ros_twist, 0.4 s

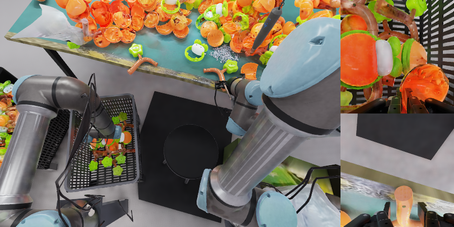R 538 -326 761, 64 1 -77, -2 100 0, 48. L 506 431 262, -4 19 -98, -8 98 19, 9. Camera 82 -12 1490, 39 -6 -92, -8 -100 3

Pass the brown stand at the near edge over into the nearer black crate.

right_twist: {linear: {x: 0.001, y: 0.000, z: 0.000}, angular: {x: 0.00, y: 0.00, z: 0.00}}
right_gripper: {position: 0.000}
left_twist: {linear: {x: 0.000, y: 0.000, z: 0.000}, angular: {x: 0.00, y: 0.00, z: 0.00}}
left_gripper: {position: 0.026}
